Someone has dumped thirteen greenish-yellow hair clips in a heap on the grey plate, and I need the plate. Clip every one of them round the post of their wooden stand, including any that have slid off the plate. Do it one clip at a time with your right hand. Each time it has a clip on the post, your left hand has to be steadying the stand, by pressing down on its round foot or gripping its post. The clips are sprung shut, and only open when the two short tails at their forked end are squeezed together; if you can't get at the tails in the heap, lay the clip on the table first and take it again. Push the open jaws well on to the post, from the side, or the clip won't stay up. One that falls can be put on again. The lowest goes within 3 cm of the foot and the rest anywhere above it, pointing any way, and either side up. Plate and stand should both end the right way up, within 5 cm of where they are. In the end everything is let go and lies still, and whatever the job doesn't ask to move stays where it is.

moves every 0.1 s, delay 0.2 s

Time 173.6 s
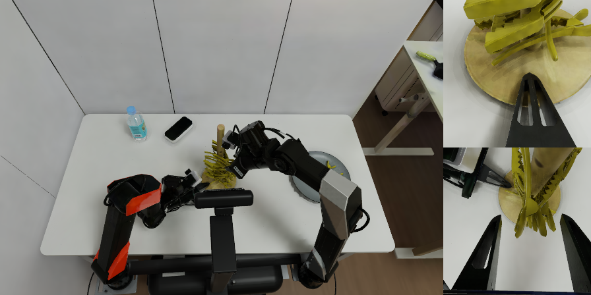C559 R514696347448578535557500582048 L495742351576537554558502418000

L493521494493500506500
R511494493500501500500 L494520494494500505500
R523488485500503500500 L494520494494500505500
R545492491502511501505 L494520494494500506500
R561500502503518502505 L494520494494500506500
R571510509503523501508 L494520494494500505500
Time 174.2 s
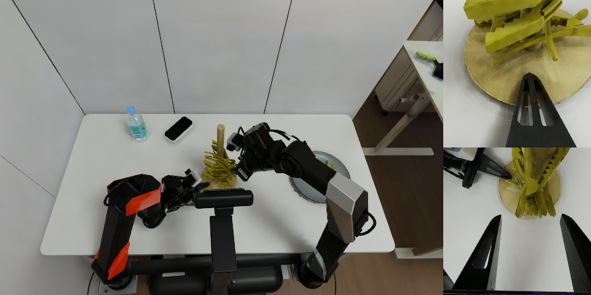C559 R519695344449578536558500581049 L495742351576537554558502418000

R572512511503524501505 L493520494494500505500
R572513511503524501507 L493521494494500506500
R573513512503524501505 L494521494494500506500
R573513511503524501508 L494521494493500506500
R573512511504524501506 L494521494493500506500
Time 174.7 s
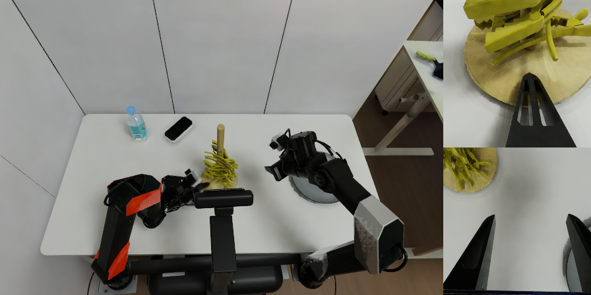C559 R555700349466575557585499552061 L495742351576537554558502418000

R573512511504524501508 L494521494494500506500
R573513511503525501505 L494521494494500506500
R573513510503525500507 L494521494494500505500
R572513510503524500505 L493521494494500505500
R563513509502521501506 L493521494494500506500
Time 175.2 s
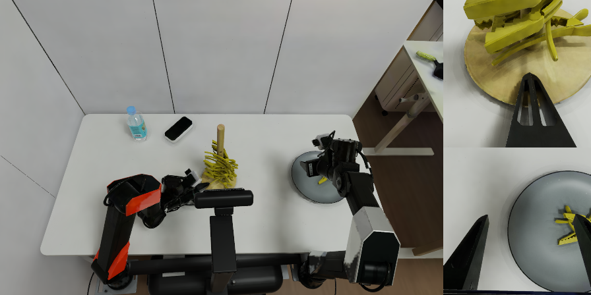C559 R586705355487571570598499519071 L495742351576537554558502418000

R555512508501518501500 L494521494493500506500
R540509506501513501500 L494521494493500506500
R529507504501509501500 L494521494493500506500
R515503502500505500500 L494521494494500506500
R506501501 L494520494494500506500
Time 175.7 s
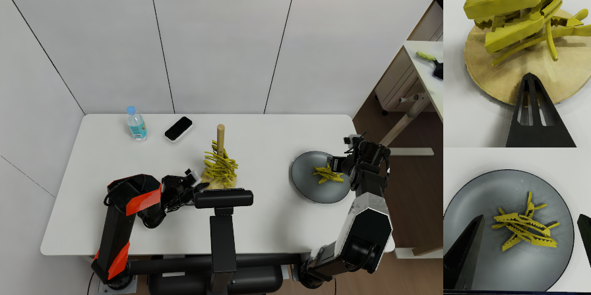C559 R611710359507568573600499491078 L495742351576537554558502418000

L494520494493500506500
L494520494494500506500
L494520494494500505500
L493520494494500505500
L493520494494500505500
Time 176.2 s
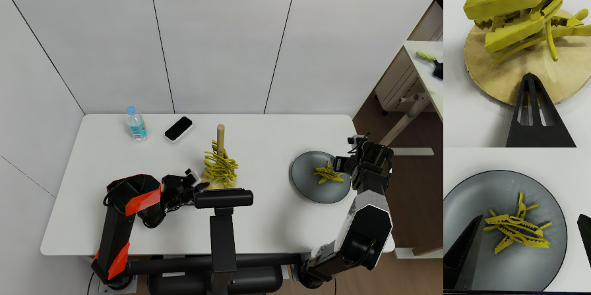C559 R613710359510568572599499488078 L495742351575537554558502418000

L494520494494500506500
L494520494494500506500
L494521494494500505500
R497504501498490497496 L494521494494500505500
R495509503495480494500 L494521494494500506500
R493516504490470491487 L494521494493500506500
R491519505488463489489 L494521494493500506500
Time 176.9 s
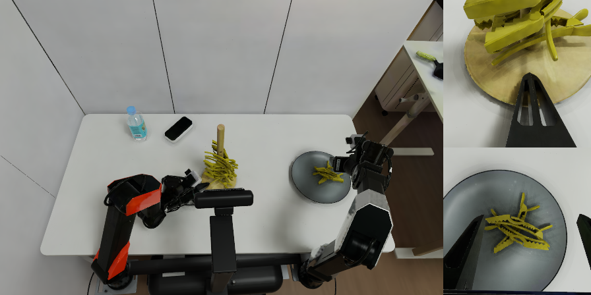C559 R612711359505569572600495497076 L495742351576537554558502418000

R490520506487460489483 L494521494494500506500
R491521506487459488488 L494520494494500506500
R490521506487459488483 L493520494494500505500
R488520507486458488489 L493520495494500506500
R488520507486458488484 L494520494494500506500
